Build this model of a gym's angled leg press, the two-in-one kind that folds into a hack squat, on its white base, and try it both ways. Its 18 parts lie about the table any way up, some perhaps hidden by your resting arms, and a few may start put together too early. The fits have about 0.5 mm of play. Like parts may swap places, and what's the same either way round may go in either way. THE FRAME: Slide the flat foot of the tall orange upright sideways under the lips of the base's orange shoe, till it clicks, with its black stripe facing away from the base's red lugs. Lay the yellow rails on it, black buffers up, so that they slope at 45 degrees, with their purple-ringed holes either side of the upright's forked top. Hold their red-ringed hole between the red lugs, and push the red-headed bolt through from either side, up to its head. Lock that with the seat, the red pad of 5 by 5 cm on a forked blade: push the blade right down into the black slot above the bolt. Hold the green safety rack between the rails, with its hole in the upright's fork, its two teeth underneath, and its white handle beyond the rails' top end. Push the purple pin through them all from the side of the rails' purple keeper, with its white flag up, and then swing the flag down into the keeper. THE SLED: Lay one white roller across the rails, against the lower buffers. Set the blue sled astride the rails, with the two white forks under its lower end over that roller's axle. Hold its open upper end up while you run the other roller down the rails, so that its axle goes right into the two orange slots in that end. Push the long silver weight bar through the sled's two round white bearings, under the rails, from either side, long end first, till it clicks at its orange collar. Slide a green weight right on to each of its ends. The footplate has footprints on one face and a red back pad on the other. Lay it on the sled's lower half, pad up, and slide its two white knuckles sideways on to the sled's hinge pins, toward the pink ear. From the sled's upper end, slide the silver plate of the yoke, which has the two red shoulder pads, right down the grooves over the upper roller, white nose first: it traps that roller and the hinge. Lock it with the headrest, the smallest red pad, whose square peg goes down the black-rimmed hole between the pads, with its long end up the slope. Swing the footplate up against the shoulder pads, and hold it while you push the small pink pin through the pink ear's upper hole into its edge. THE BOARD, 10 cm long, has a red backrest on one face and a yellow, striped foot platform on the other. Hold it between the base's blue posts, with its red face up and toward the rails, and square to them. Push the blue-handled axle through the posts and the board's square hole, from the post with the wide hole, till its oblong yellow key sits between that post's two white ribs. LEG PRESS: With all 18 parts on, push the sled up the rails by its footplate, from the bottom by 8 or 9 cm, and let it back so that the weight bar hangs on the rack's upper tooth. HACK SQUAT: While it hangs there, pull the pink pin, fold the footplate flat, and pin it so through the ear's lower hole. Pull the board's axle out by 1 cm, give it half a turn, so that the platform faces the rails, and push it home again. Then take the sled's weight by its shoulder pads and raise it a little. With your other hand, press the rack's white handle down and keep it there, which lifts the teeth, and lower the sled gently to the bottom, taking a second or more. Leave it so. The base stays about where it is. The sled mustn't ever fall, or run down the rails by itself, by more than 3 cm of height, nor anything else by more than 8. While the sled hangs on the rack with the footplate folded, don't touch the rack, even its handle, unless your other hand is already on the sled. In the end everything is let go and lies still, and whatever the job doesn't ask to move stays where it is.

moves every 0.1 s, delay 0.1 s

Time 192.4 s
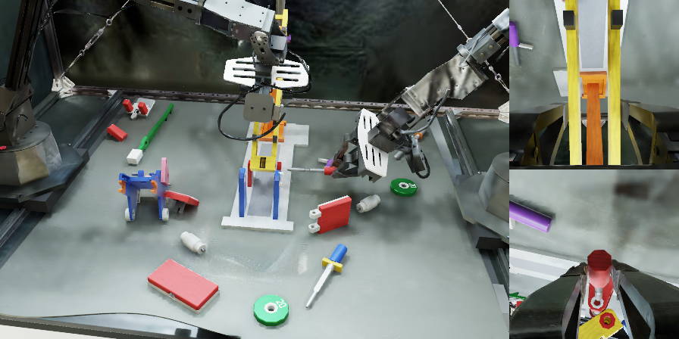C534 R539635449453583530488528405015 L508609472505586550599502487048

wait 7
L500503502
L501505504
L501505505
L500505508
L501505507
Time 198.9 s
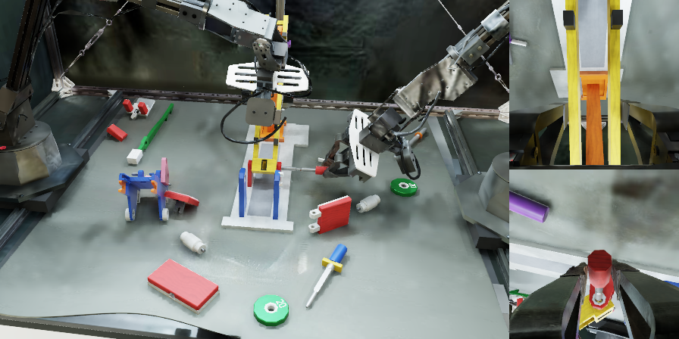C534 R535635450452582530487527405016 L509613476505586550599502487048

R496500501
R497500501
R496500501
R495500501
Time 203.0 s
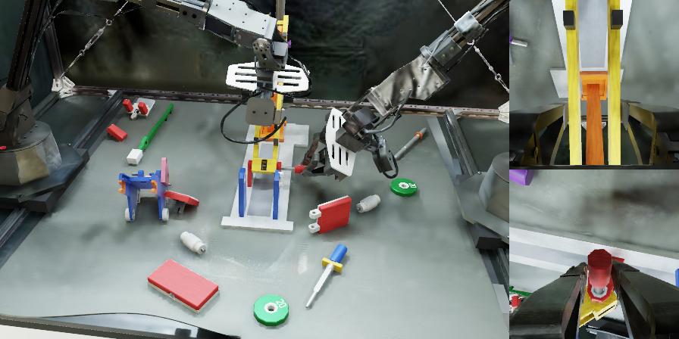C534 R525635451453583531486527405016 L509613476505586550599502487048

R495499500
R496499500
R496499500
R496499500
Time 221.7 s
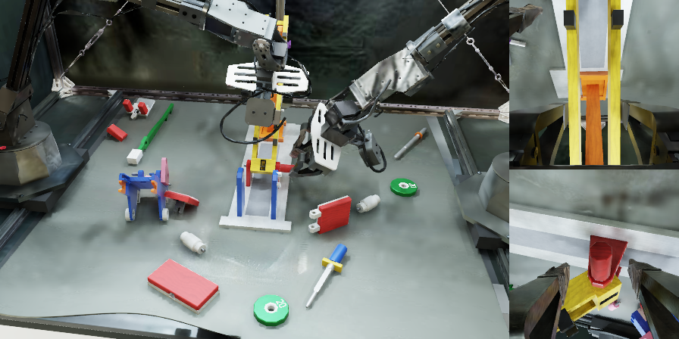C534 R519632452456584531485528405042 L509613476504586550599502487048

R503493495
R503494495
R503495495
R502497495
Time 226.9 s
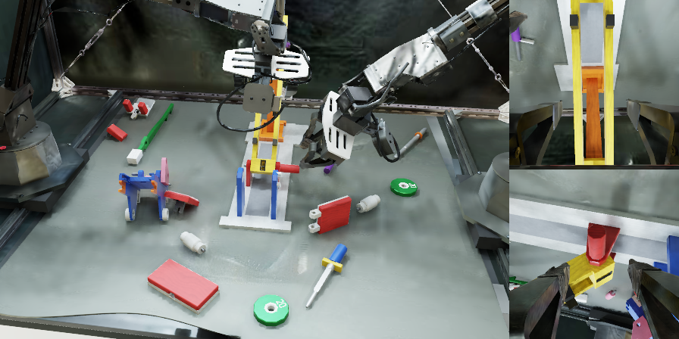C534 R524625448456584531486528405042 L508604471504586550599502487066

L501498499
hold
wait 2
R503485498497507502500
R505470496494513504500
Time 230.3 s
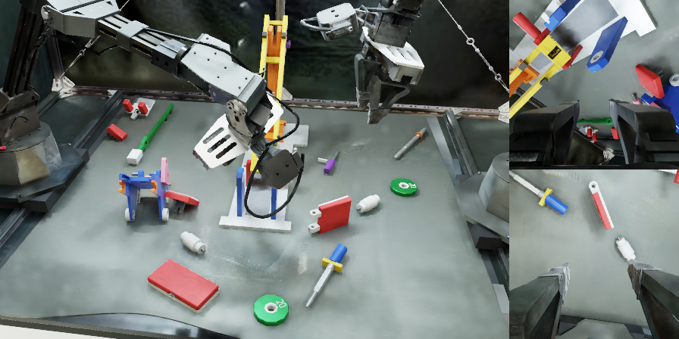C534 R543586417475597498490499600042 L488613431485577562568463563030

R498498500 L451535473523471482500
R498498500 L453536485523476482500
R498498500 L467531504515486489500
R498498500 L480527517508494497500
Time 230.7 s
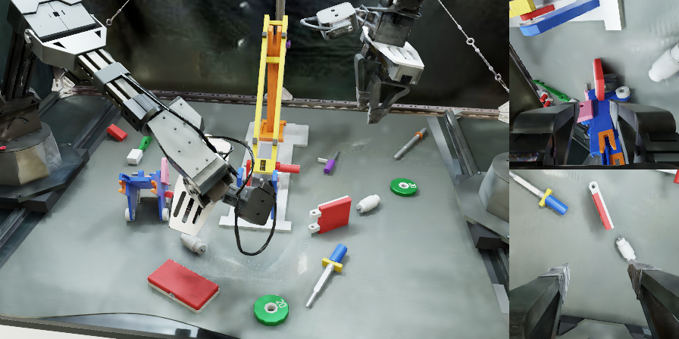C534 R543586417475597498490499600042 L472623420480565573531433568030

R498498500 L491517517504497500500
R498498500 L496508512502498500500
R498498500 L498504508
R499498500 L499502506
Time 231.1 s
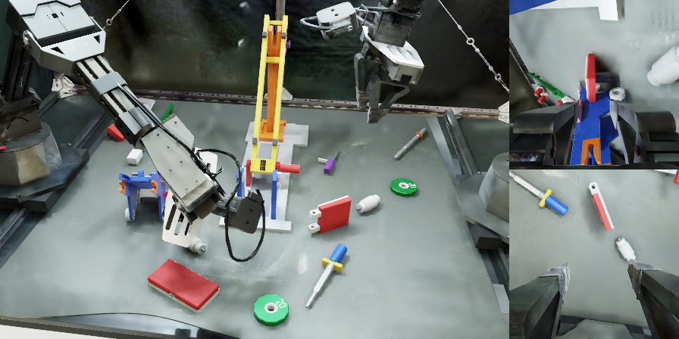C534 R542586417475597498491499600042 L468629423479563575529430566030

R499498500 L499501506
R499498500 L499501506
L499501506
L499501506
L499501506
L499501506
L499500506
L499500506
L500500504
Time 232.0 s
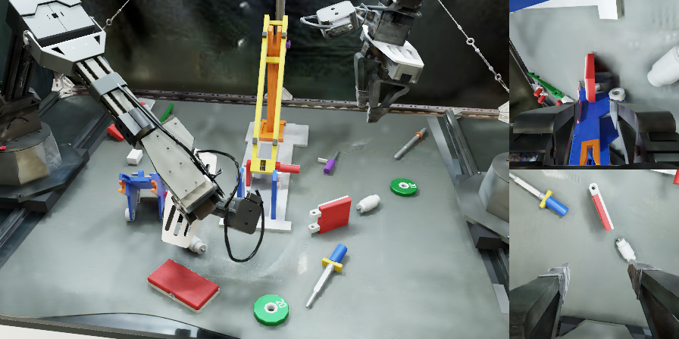C534 R542585417474597498491500600042 L468629423479562575528430566030

L500500504
L500500504
L500500504
L500500504
L500500503
L500499503
L500500502
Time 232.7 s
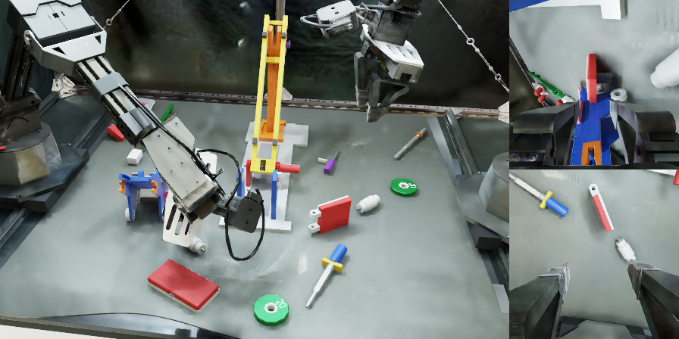C534 R542585417474597498491500600042 L468629424479562576528430565030

hold
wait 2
L499501502
L498503505
L499503505
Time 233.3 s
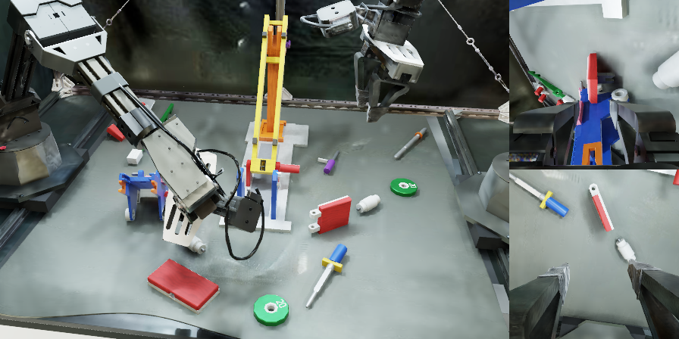C534 R542585417474597498491500600042 L468630425479562576528429565030

L500504505
L499503505
L499503504
L499503504
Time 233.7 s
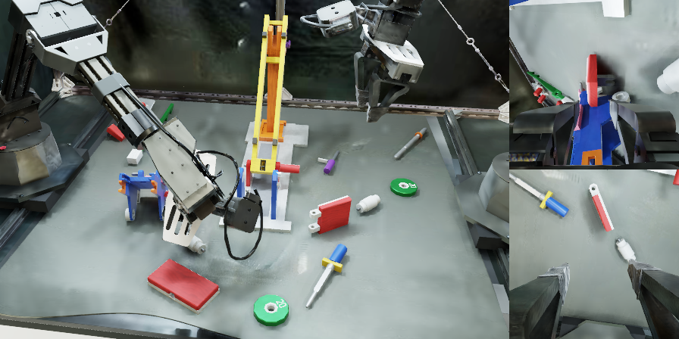C534 R542585417474597498491500600042 L467631427478561576528429565030

L499504505
L499503505
L499503505
L499503505
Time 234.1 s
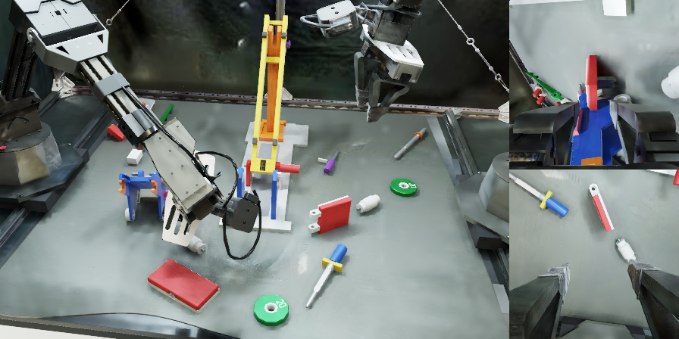C534 R542585417474597498491500600042 L467633428478561576528429565030

L499503504
L499503505
L499504505
L499503504
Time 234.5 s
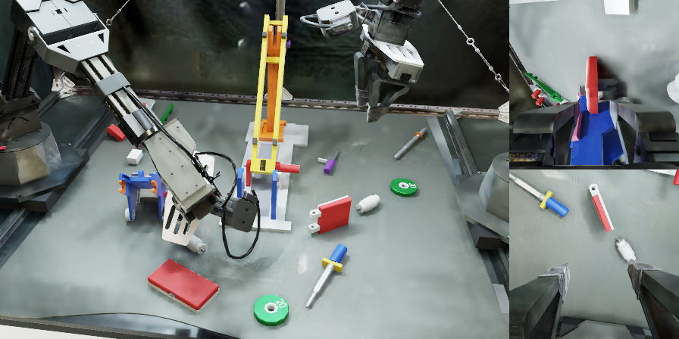C534 R542585417474597498491500600042 L466634430479561576528429565030

L499503505
L499504505
L499504505
L499503504
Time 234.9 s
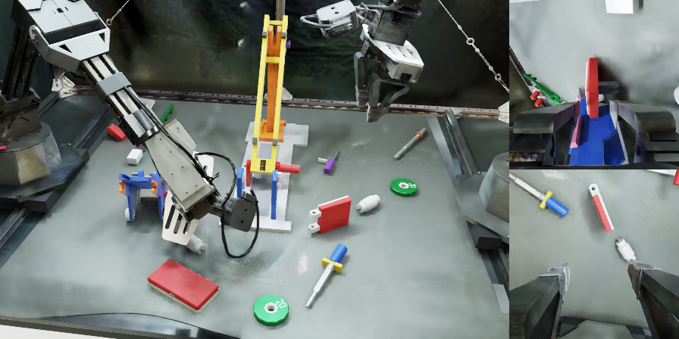C534 R542585417474597498491500600042 L466635432479562576528429565030

L498503504
L499502503
L500501502
hold
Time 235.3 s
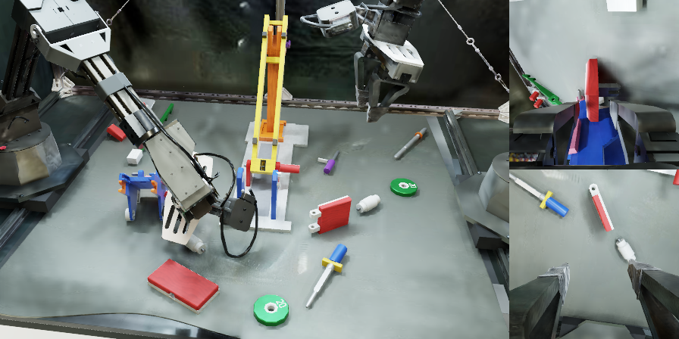C534 R542585417474597498491500600042 L466636433479562576528429565030

hold
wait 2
L500500500500500500470
L500500499500500500470
L500500499500500500484
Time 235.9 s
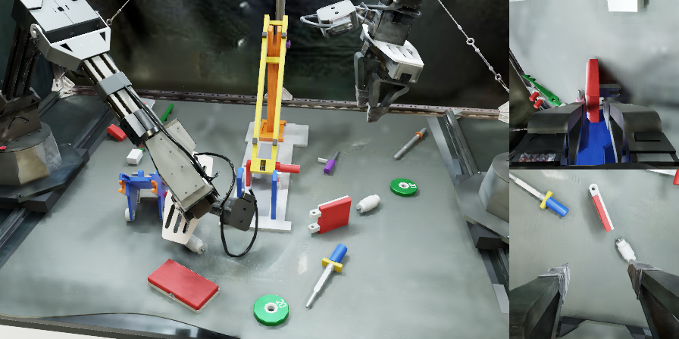C534 R542585417474597498491500600042 L466636434479562576528429565014

L499501499500500501488
L500501499500500501488
L500501499500500501488
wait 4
L501492499
L502484500
L505475500
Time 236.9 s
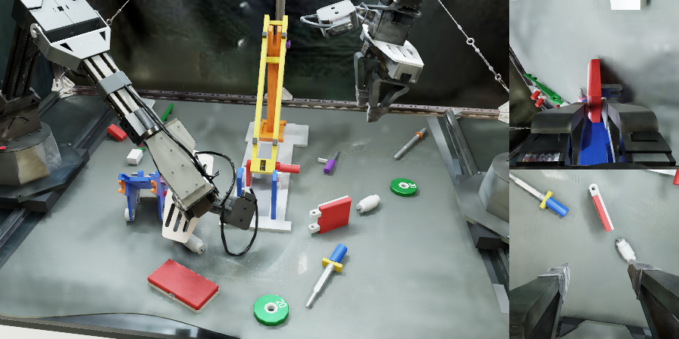C534 R542585417474597498491500600042 L465635434478561576529429565012

L508469499
L511459501496496495490
L512452502492492492490
L520445508482484485490
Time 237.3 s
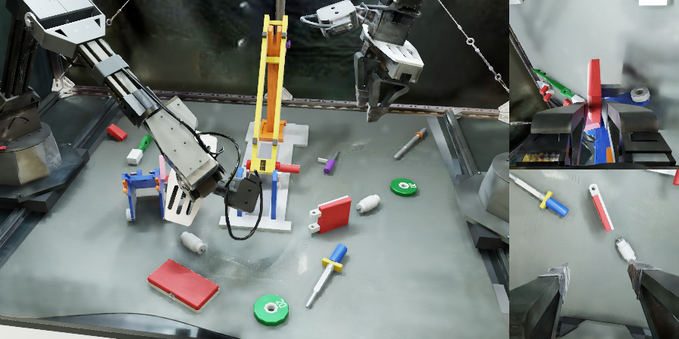C534 R542585417474597498491500600042 L468625433477563574526430567012

L526441513475478479490
L527440516471474475490
L526442516470472474490
L507445501469471478490
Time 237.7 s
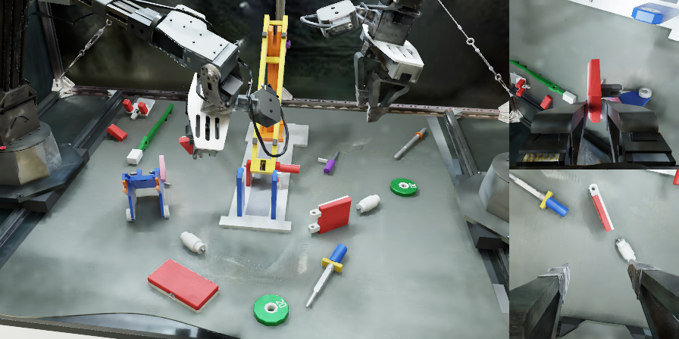C534 R542585417474597498491500600042 L475605438477586546491451587012

L489448489467470483490
L465459469469474493490
L448471456471478502490
L437483451475482511490
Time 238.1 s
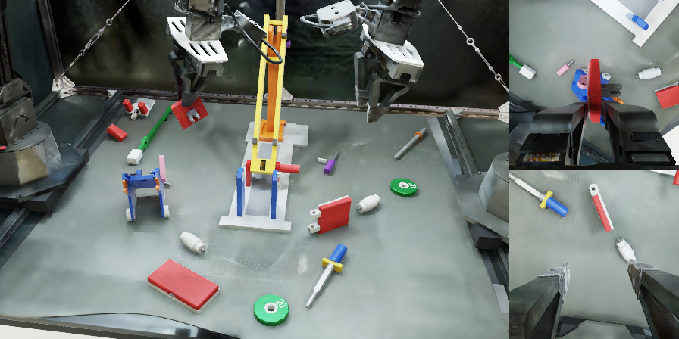C534 R542585417474597498491500600042 L469589434483599503452489587012

L433489450477485516490
L436493452479481520490
L441493455480475523490
L462495464483468523490
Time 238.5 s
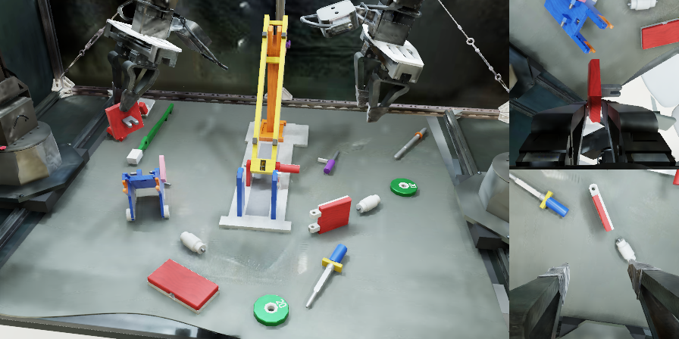C534 R542585417474597498491500600042 L447584419469591471432500573012

L481496472486464522490
L502499483489460521490
L514500489491459520490
L526502496492458519490
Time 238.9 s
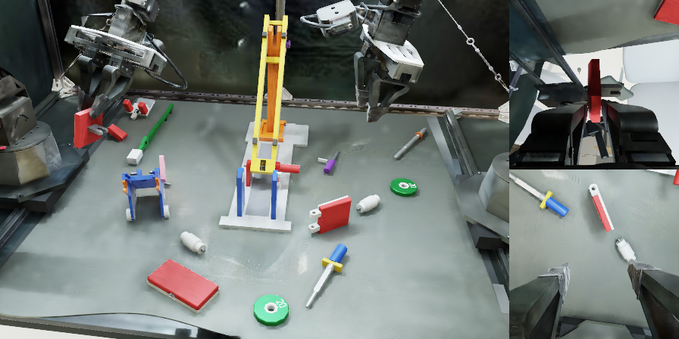C534 R542585417474597498491500600042 L440582410467576444408487536012

L532504501493458519490
L538505509493457519490
L541506514493457520490
L545507522492457519490
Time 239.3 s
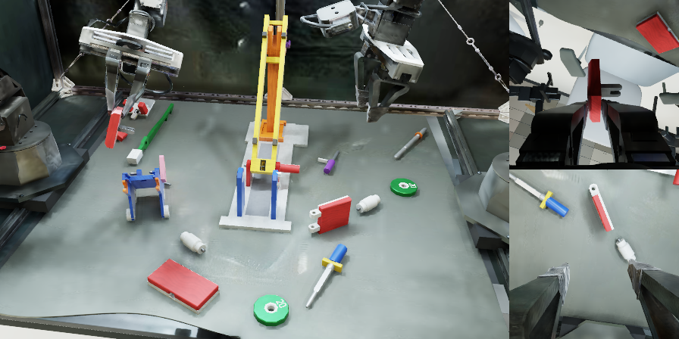C534 R542585417474597498491500600042 L451583412487566426407467487012

L546508527492457519490
L545512532491457520490
L544515536489458521490
L541520542486456524490
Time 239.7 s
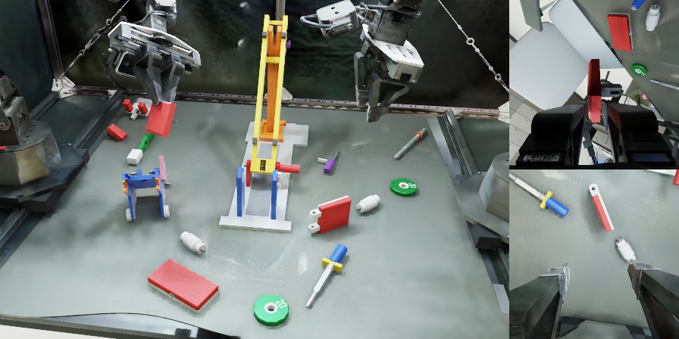C534 R542585417474597498491500600042 L467584422514560421435446447012

L539525548483453527490
L532533551479452530490
L527539553476451531490
L514548547473453534490
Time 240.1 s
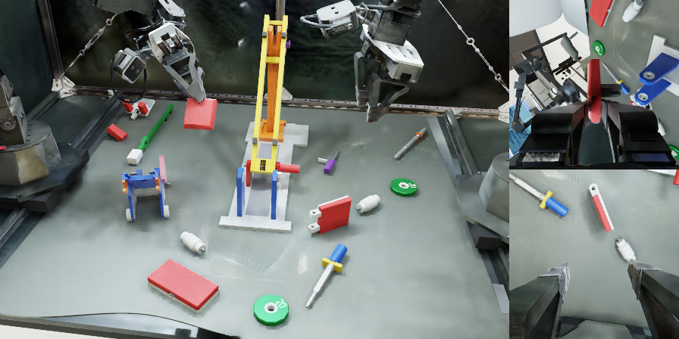C534 R542585417474597498491500600042 L480592438540554426492422438012

L505554541470454536490
L491562526467458538490
L480567515465461539490
L471564498467469536490
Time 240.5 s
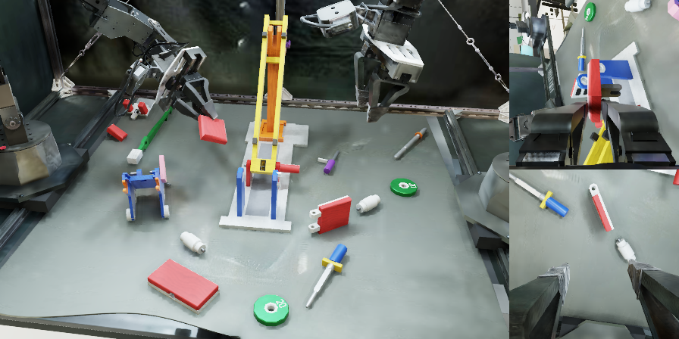C534 R542585417474597498491500600042 L481610452555552435553418480012

L466558487470475533490
L473546485478484524490
L480536487485490516490
L489531493492494509490
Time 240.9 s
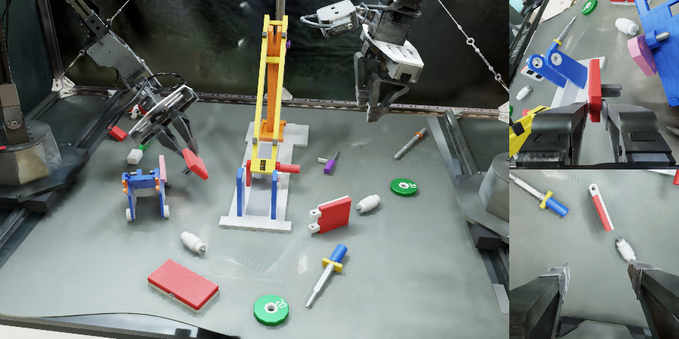C534 R542585417474597498491500600042 L472627449555551434578441519012

L493531496496497505490
L495526497497498503490
L495521497497498503490
L496513497498498503490
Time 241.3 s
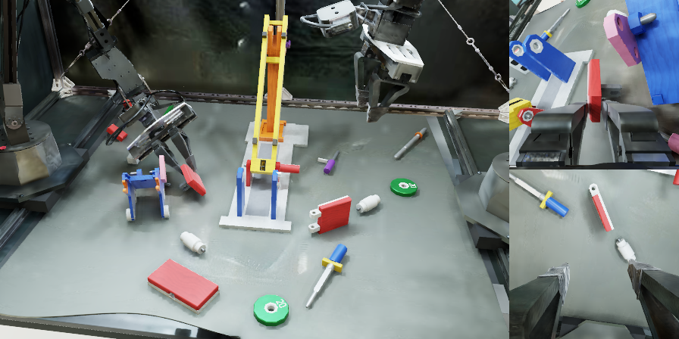C534 R542585417474597498491500600042 L471635449555551434580444523012

L496508497498498503490
L495507497498499503490
L495506496498499503490
L495506496498499503490
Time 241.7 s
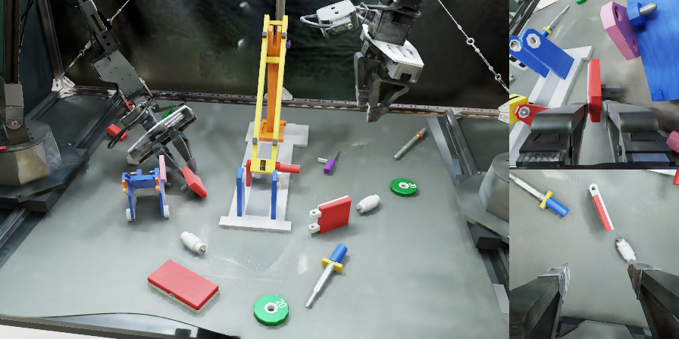C534 R542585417474597498491500600042 L471636449555551434580444524012

L494506496498500503490
L494506496498500503490
L495506496498499503490
L495505496498499502490
L495505496498499502490
L495506496498499503490
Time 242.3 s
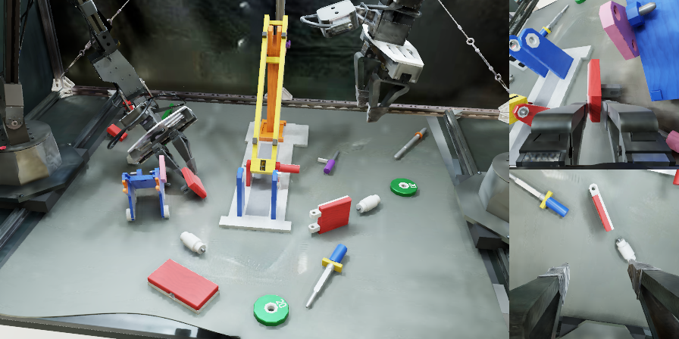C534 R542585417474597498491500600042 L471636449555551434580444524012

L495506496497499503490
L495505496498500503490
L495505496498499503490
L496505496498499502490
L496505497498499502490
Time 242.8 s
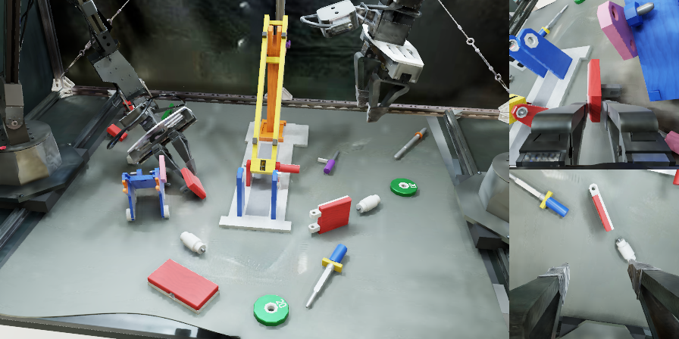C534 R542585417474597498491500600042 L471636449555551434580445524012

L495505496498500502490
L495505496498500502490
L495505496498499502490
L495505496498499503490
L495505496498499503490
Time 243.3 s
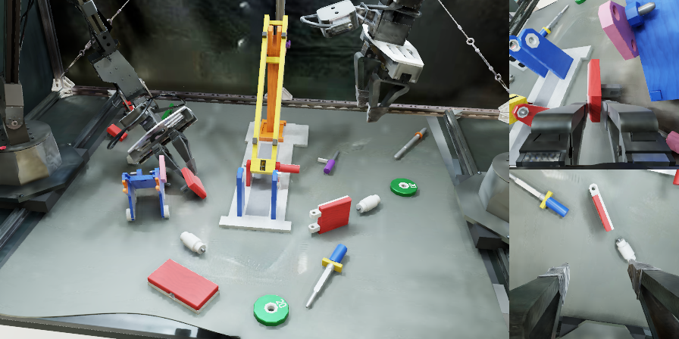C534 R542585417474597498491500600042 L471636449555551434580444524012

L495505496498500502490
L495505496498500502490
L495505495498500503490
L495505496498500503490
L495505496498499503514
L495505496498499503512
L496505497498499502509
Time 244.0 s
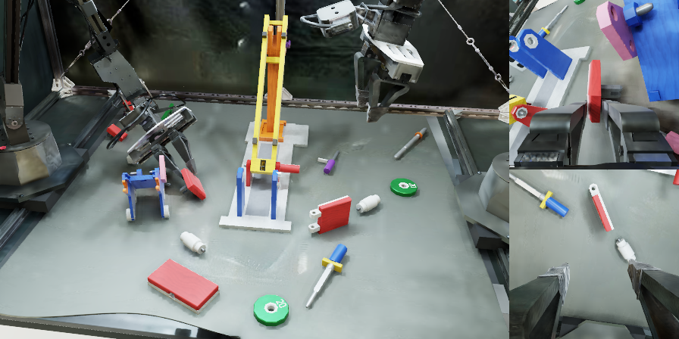C534 R542585417474597498491500600042 L470636449555551434580444523018

L496504497498499502500
L496505497498499503500
L496505497498499502500
L496505496498499502500
L496505496498499503500
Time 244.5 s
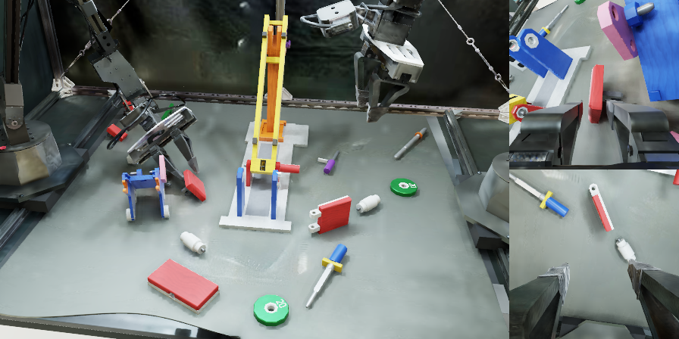C534 R542585417474597498491500600042 L471636449555551434580444524023

L495505497498499503500
L495505496498500503500
L495505496498500502500
L496505496498499502500
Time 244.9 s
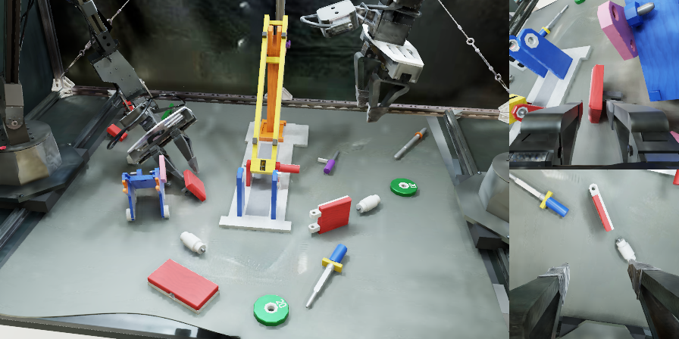C534 R542585417474597498491500600042 L470636449555551434580444524023

L496505496498499503500
L496505497498499503500
L495505496498500503500
L495505496498500502500
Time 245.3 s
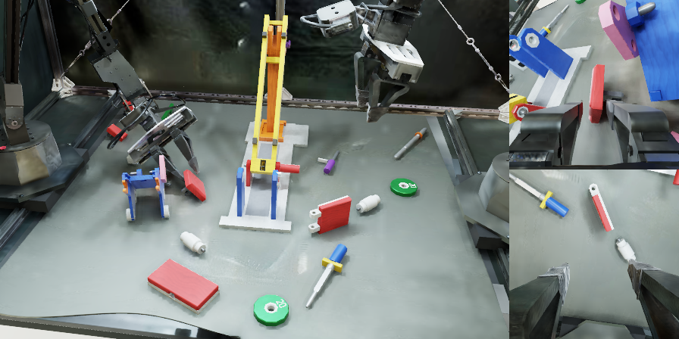C534 R542585417474597498491500600042 L471636449555551434580444524023

L495505496498500502500
L495505496498499503500
L496505497498499503500
L496505497498499502500
L496505497498499502500
L496505497498499502500
L495505496498499503500
L495505496498500503500
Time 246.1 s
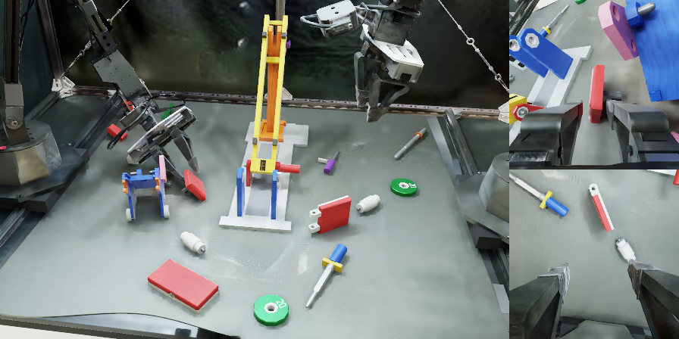C534 R542585417474597498491500600042 L471636449555551434580445524023

L496505497
L496505497498499502500
L496505497498499502500
L496505496498499502500
L496505496498499503500
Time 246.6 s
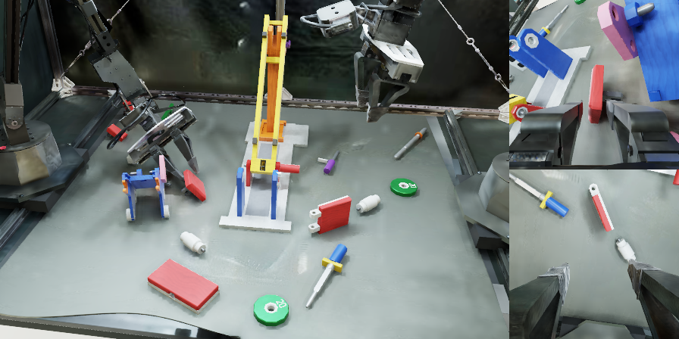C534 R542585417474597498491500600042 L470636449555551434580444524023

L496505497498499503500
L495505496498500502500
L491503500497500503500
L486501503497499503500
L484497508497499503500
L484495508498499503500
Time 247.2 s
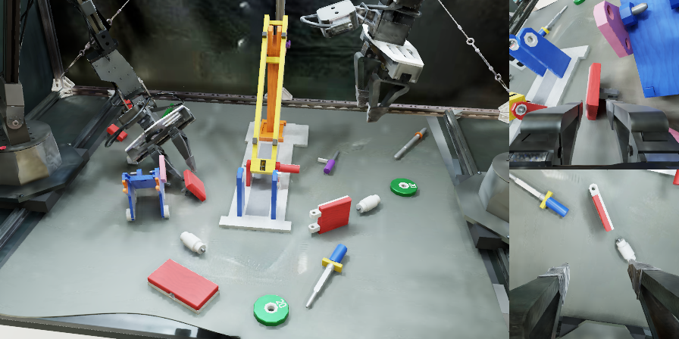C534 R542585417474597498491500600042 L469636450555551433580445524023

L487496505498499503500
L484494507498500502500
L481491511498500502500
L485494508498499502500
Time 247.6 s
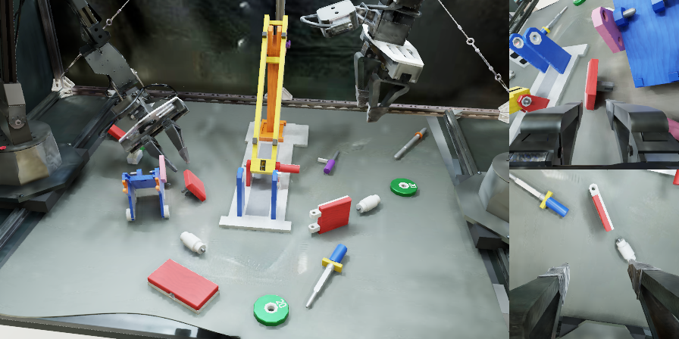C534 R542585417474597498491500600042 L465633455554552434581446524023

L491498501498499502500
L495502495497500502500
L496502494497500502500
L496503495497499502500
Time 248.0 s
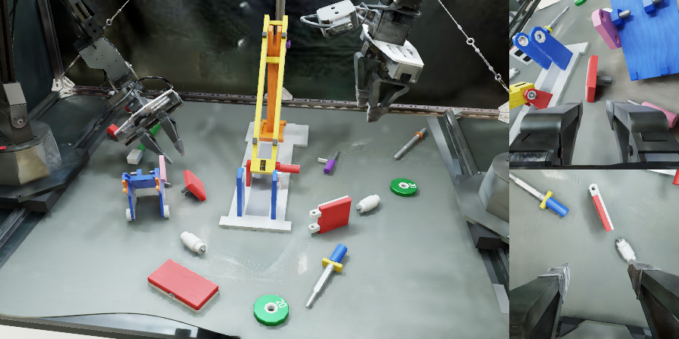C534 R542585417474597498491500600042 L463631457554552434581446524023

L497503495498499502500
L497503495498499502500
L497503495498499502500
L497503495497500502500
L497503495497500502500
L497503495498499502500
L497503495498499502500
L497503496498499502500
